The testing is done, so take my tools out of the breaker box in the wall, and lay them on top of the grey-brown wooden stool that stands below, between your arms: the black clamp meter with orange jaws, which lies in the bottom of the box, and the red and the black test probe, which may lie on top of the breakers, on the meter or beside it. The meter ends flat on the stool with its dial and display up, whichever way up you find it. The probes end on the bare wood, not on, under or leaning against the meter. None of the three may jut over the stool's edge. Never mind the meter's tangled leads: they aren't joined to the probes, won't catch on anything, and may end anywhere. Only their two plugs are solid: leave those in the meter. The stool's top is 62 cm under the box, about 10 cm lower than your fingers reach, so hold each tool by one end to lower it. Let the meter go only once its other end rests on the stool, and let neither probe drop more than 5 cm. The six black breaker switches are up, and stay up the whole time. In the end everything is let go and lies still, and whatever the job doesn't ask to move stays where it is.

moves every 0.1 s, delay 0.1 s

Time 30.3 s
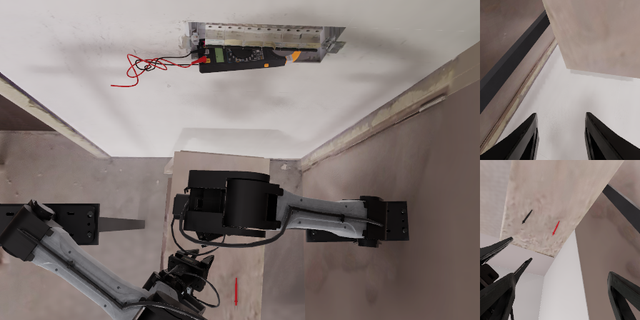C581 R513786249508596472591505542093 L501805235553571546415546527043

R488459519496492510500 L517455528503484484500
R491477509497493508500 L514469514502490488500
R498490501498495504500 L510481504501496492500
R501493499498497502500 L508485502501497494500
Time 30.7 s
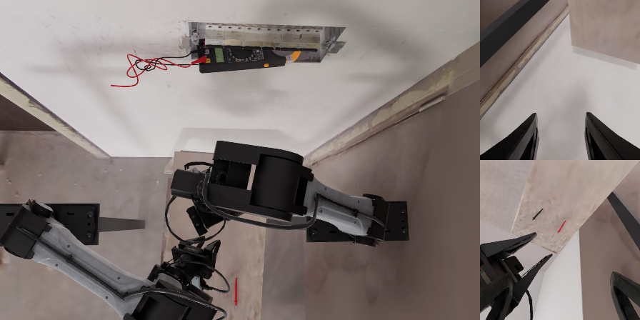C581 R510780252503595470588512546094 L503800240554566553417552520043

R499493500 L508486501500498495500
R499493501 L508486500500498495500
R497494501 L507488500500499496500
R497495502 L506492500500499497500
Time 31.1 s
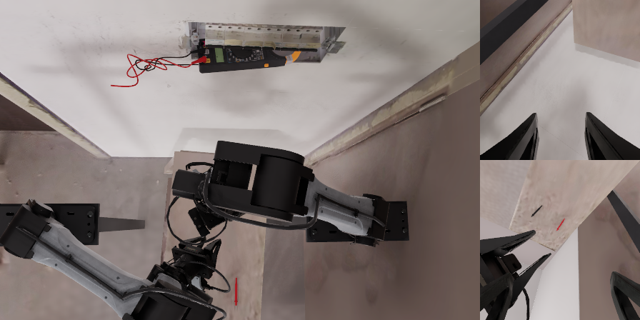C581 R510779252503595469587513548094 L505797240556563554419555519043

R498497501 L502496501
hold
hold
hold
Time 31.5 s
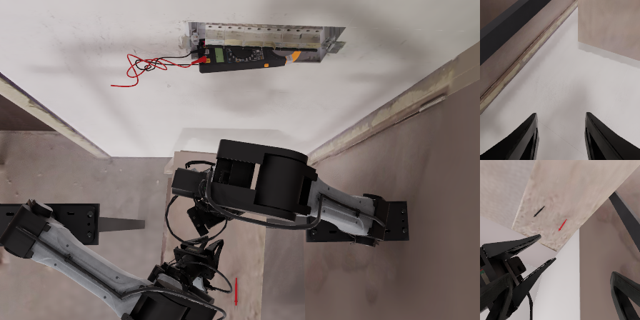C581 R510778252502595469587514547094 L505796240556563554419556519043

hold
R499482510499499503500 L502485514501494495500
R498464520498497506500 L504471529502487491500
R494451527497495511500 L506460540504482487500
R491449528498493514500 L507456542505481484500
R496451524498491513500 L504456542505481484500
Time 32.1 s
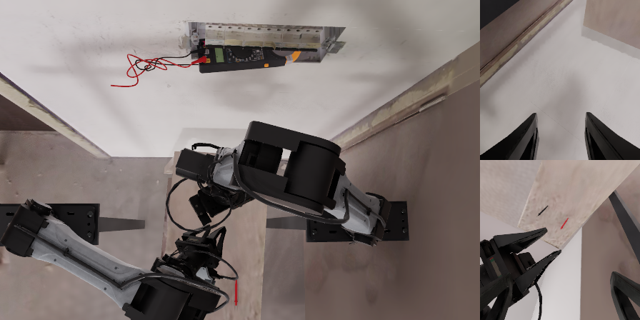C581 R510762261495594466585522547094 L508783253552554566425566506043

R499452522498491513500 L500457543506481485500
R499452522498491514500 L500458544506480485500
R500451522498491515500 L500458544506480485500
R499450521499491516500 L499458544506481485500
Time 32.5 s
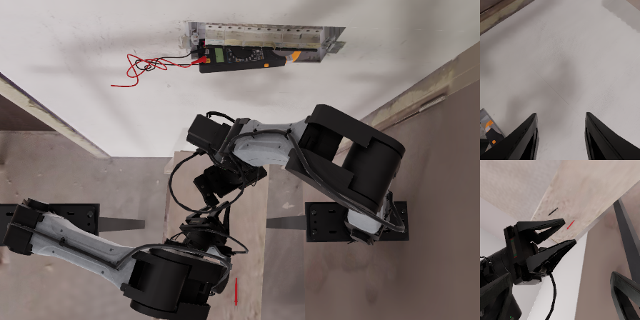C581 R513745269486592463580533550094 L509770267544543579437577493043

R496449521500491517500 L498458543506481485500
R493447522502491518500 L496460543506481485500
R491445524503491520500 L496460542506481485500
R491443524504492521500 L495460542506481485500
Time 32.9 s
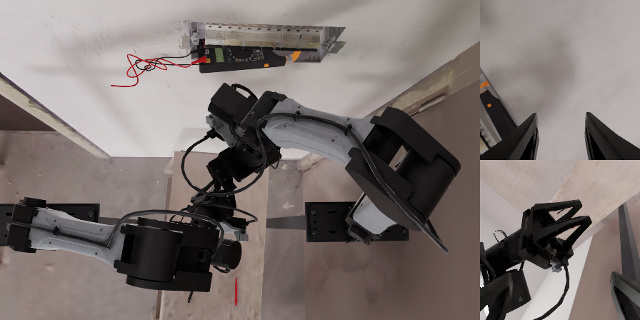C581 R515730274476589462574542553094 L509758280534533588451586486043

R492442524504492520500 L495459542506481485500
R492441522504493520500 L495459542506482485500
R492440522505493521500 L496458542507482485500
R494439521506494521500 L497457542507482485500
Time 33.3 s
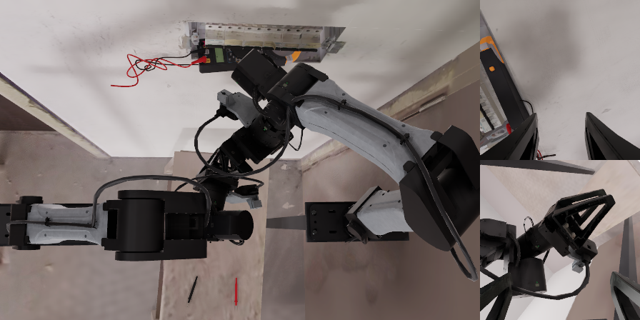C581 R517712280464585463564552556094 L508744295519524595470594482043

R494438521507494522500 L499456543507483484500
R494441519507494521500 L501454542507484483500
R494443518507495520500 L501456541506485484500
R493457513506495516500 L502467534505489488500
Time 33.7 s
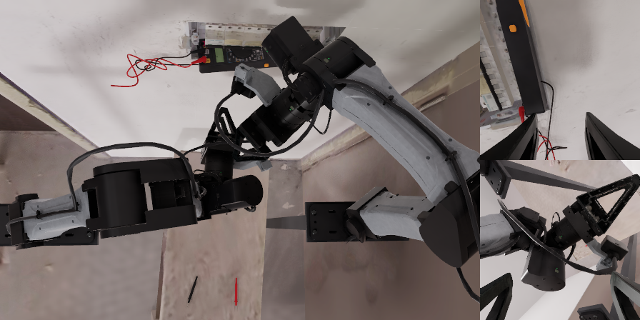C581 R519694285450580466554559560094 L507731310503516599491598484043

R492469510505496513500 L504478527503493492500
R492479507503497509500 L504487520502497496500
R493484506502498507500 L505491513
R493487506502498505500 L507495512
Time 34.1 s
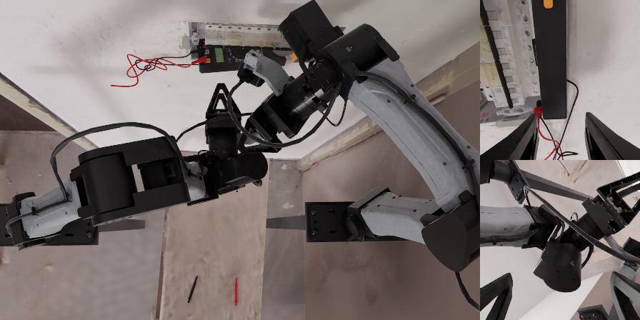C581 R519688287444576467547562563094 L506725318496513599501599487043

R493490505502499504500 L509498511
R493491506502499504500 L509499511
R493492505502499503500 L509502511
R494492505502499503500 L510503509499503501500
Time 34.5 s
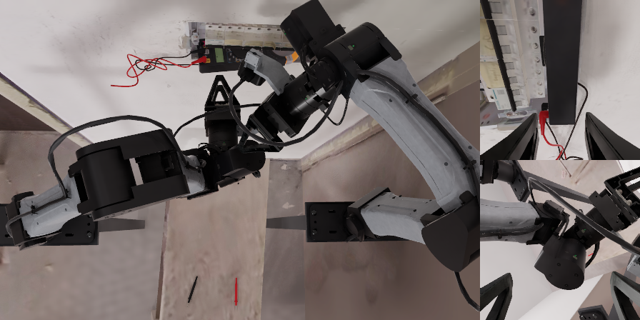C581 R518687287444576467546562564094 L505723321495512599502599488043

R495494504 L510505509499503501500
R496498503 L510506509499503502500
R498500502 L509507506499503502500
R499502501 L509509504498503503500
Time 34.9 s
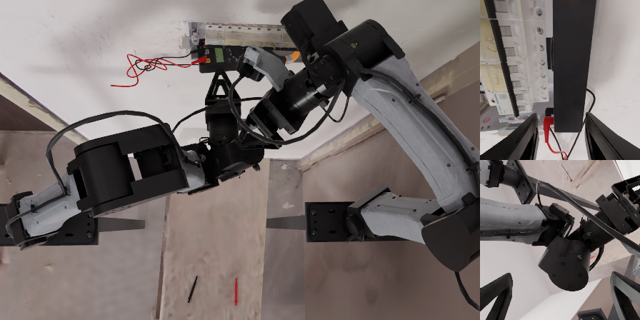C581 R517685288442575468544562565094 L506722323495511599503599489043

L509511502498503503500
L509510502498503503500
L508510501499503503500
L508510501498503503500
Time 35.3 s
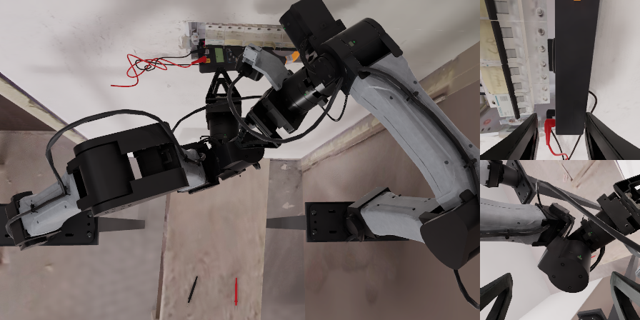C581 R517686288442575468544562565094 L506722324496511599503599489043

L506511501498503503500
L504508500499502502500
L502505500
hold
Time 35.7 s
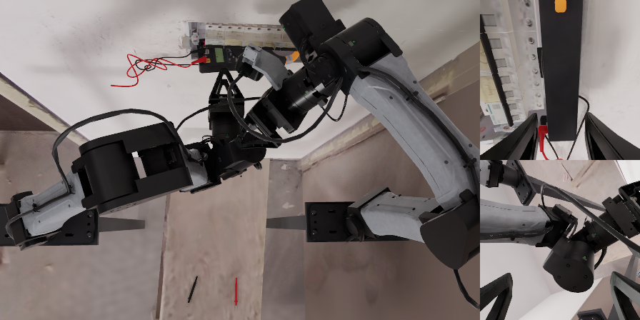C581 R517686288442575468544562565094 L508725324498513599500599487043

hold
hold
hold
hold
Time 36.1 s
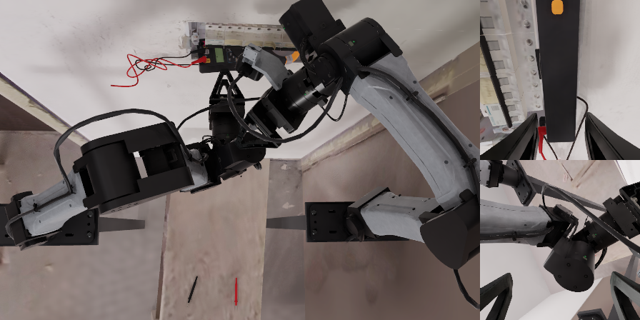C581 R517686288442575468544562565094 L508725324498513599500599487043

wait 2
L500500501
L500499503
L500499505500499499500
L500499508
L500500510
L499502512
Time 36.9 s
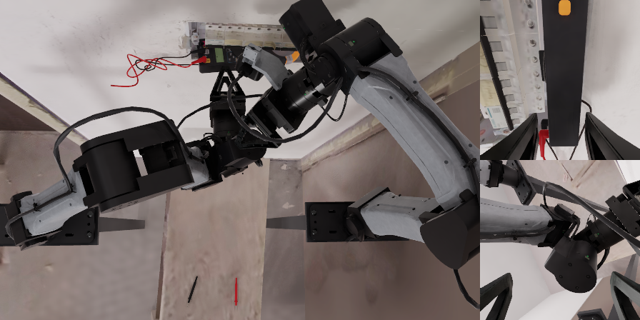C581 R517686288442575468544562565094 L508724326497512599502599488043

L499503513
L500503514
L500503514
L501502512
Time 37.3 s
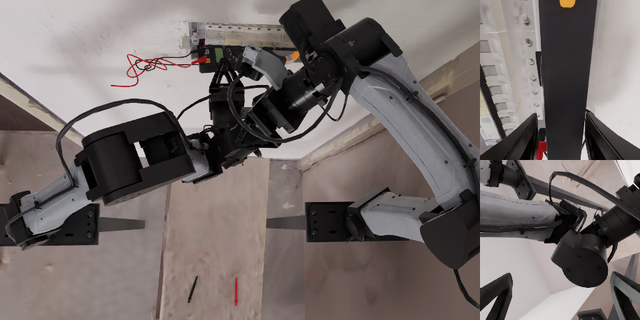C581 R517686288442575468544562565094 L507725330496512599502599488043

L501502510
L501502505
L501501503
L501501501500500500460
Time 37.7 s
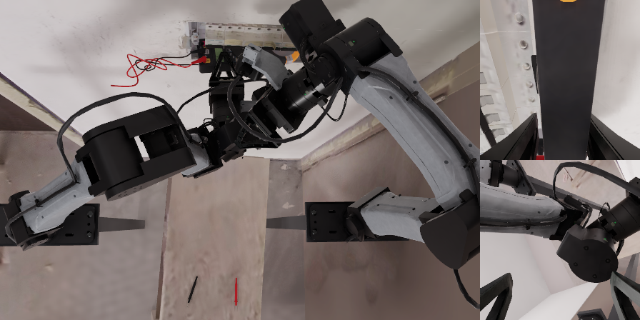C581 R517686288442575468544562565094 L508725333497513599502599488038

L501501501500500500460
L501499501500500500468
L501499501500500500468
L501499501500500500468
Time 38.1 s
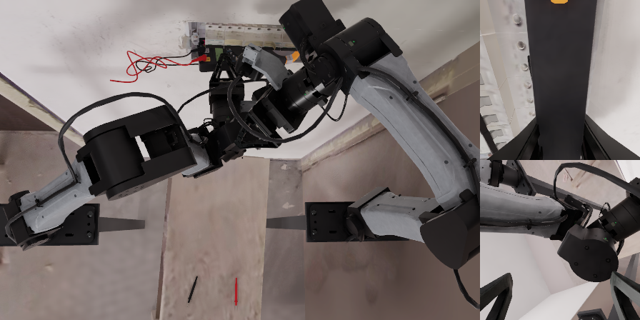C581 R517686288442575468544562565094 L508726333497513599502599488033

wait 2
L501498499
L501498497
L502496490
L503495484
L504493473
L505491463
L505491464
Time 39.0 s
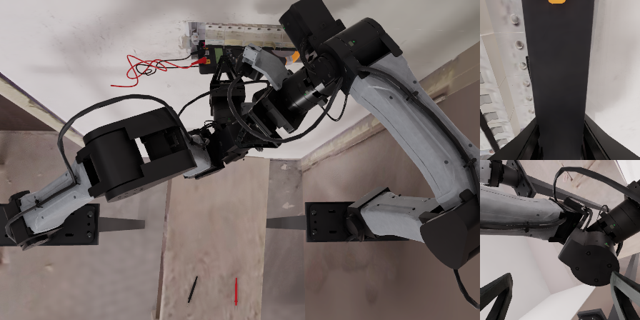C581 R517686288442575468544562565094 L508725329494513599500599487033

L504491466
L503492470
L503492470501502498490
L502492472501502498490
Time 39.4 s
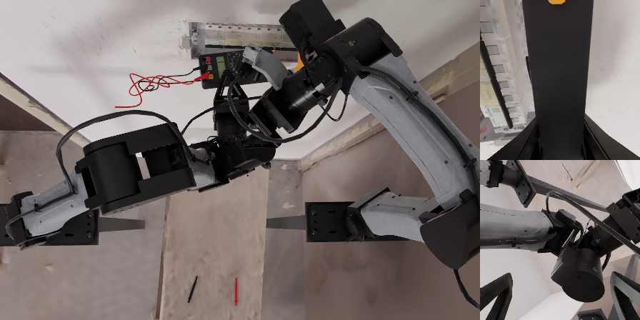C581 R517686288442575468544562565094 L509725322493512599500599488033

L501492475501502498490
L501492478500503498490
L501492480500502498490
L500488483501501496490
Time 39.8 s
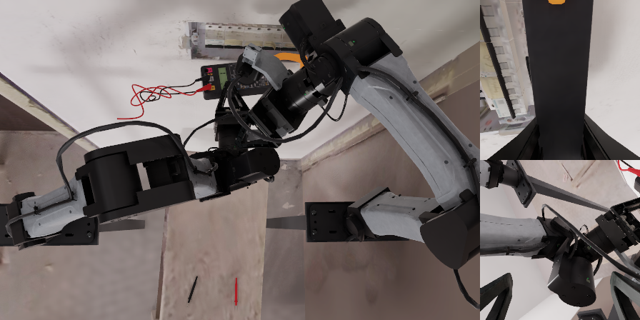C581 R517686288442575468544562565094 L510726318494513599499599486033

L501487482502501497490
L501487483502501497490
L501486485502501498490
L501487488502502498490
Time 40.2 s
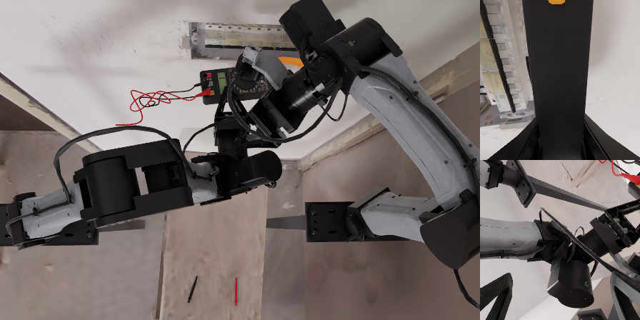C581 R517686288442575468544562565094 L510726315495513599500599487033

L501487490502502498490
L500487491
L497486492502499498490
L496485493503498497490
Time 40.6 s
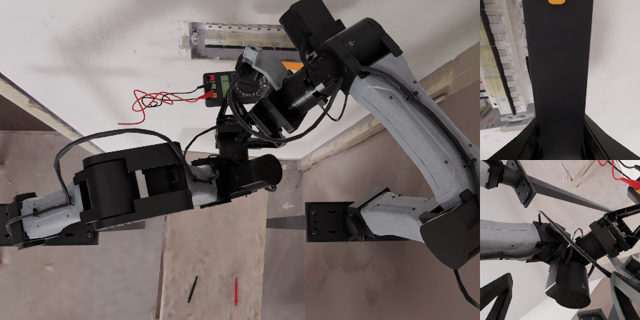C581 R517686288442575468544562565094 L511727314497515599496599485033

L497484495503498495490
L498483498503497494490
L497488499503497495490
L497495499502498498490
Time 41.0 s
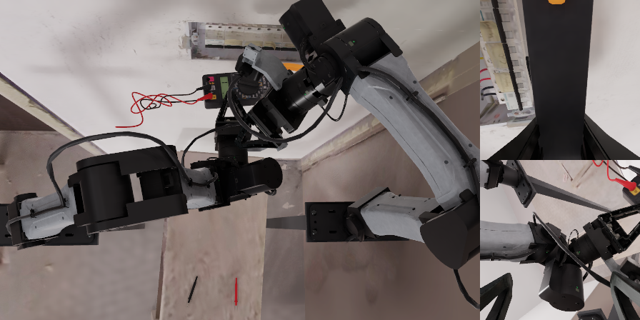C581 R517686288442575468544562565094 L510722313496513599502599488033

hold
L499502500
L500502500
L500502500
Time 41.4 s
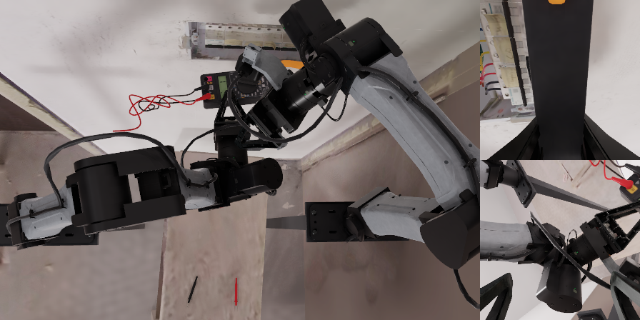C581 R517686288442575468544562565095 L510722313496512599501599488033

L500502500
L500502500
L501502500
L501502500
L501502500
L501502500
L498501497498502500490
L496499495497504499490
L490495487492508497490
L488488482489511494490
L487482477486513489490
L487482475484515487490
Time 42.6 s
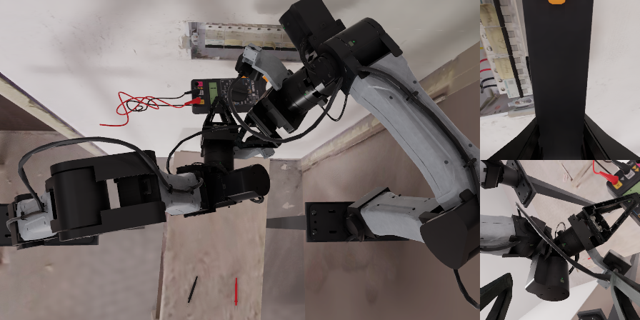C581 R517686288442575468544562565095 L502719306506524597497597477033

L484487473482516489490
L484491473481516491490
L484493473480517492490
L485494473480517491490
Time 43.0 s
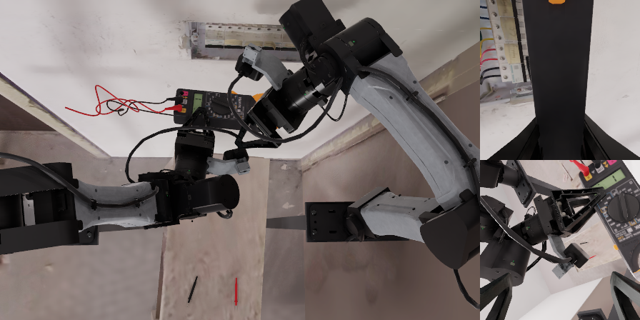C581 R517686288442575468544562565095 L495714299521538590497592462033

L484493474479516490490
L485493475479516490490
L485491479479513487490
L485488483479511485490
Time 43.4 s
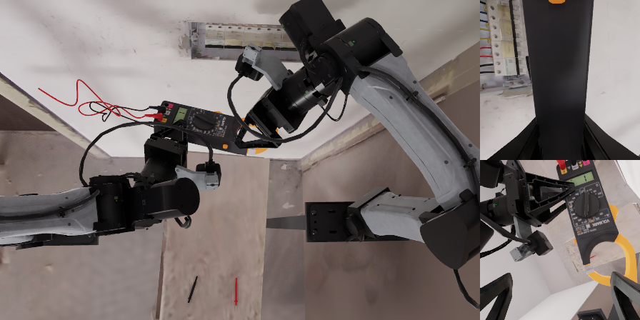C581 R517686288442575468544562565095 L486709291538551577496584446033

L486487489480506484490
L488486492481504483490
L494490493484503485490
L498493494488502488490
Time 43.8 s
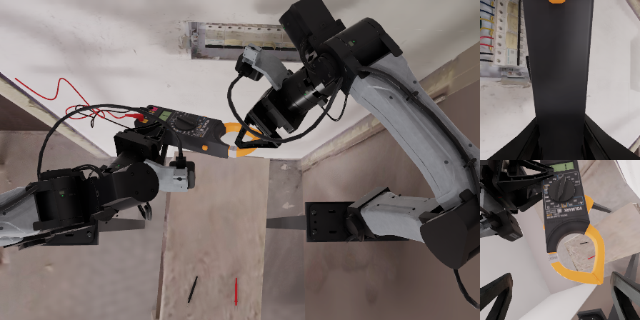C581 R517686288442575468544562565095 L479703290548556568508574433033

L503499494491502493490
L504503496493502497490
L504503497494502498490
L504502498495501498490
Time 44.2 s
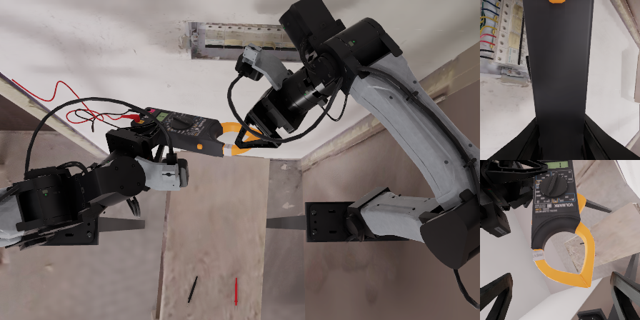C581 R517686288442575468544562565095 L479702289550557565509571430033

L504501498496501498490
L504501498496501498490
L503500499497501499490
L503500499
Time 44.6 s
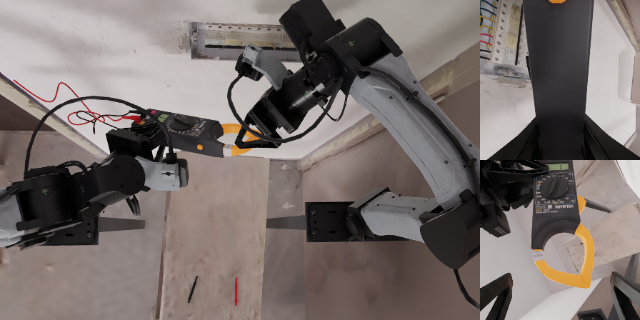C581 R517686288442575468544562565095 L479703289551559563510569428033

L503498500
L503496501
L502495501
L502495501
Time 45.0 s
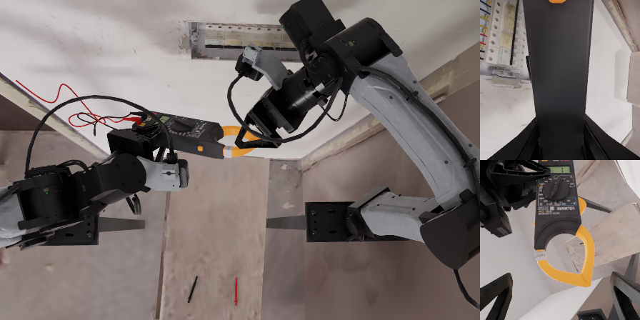C581 R517686288442575468544562565095 L480704288551560562509568427033

L502495501
L502495501
L501497501
hold
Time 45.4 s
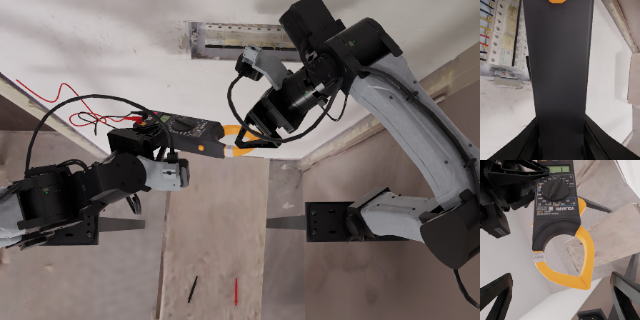C581 R517686288442575468544562565095 L480703289551559562510568427033

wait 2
R499502499
R498504499500500502500
R497509498499501503500
R495514497499501504500
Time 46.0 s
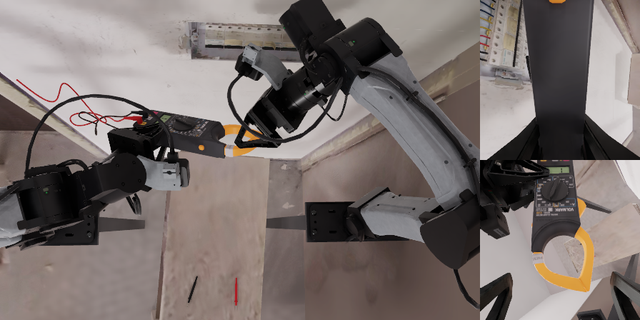C581 R516686289441575469544561566095 L480703289551559562510568427033

R494519491496501504500
R492519488496502505500
R490518484496501504500
R490515483495501502500
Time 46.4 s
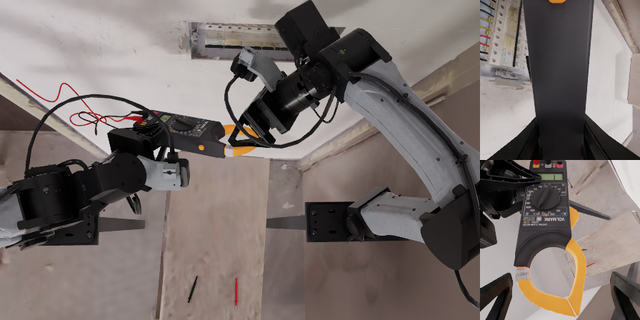C581 R514693289438573471542562566095 L480703289551559562510568427033

R492512484495501501500
R493510486495501501500
R493509485496500501500
R492509485496499501500 L502497500
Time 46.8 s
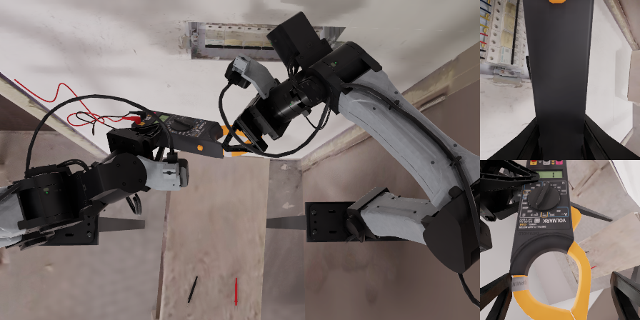C581 R511696288437572472542562566095 L479703289550559563509569428033

R491509483495499501500 L504497500500500497490
R496509487495500500500 L500501498
R497509488496500499500 L499502498
R497509489496500500500 L499502499
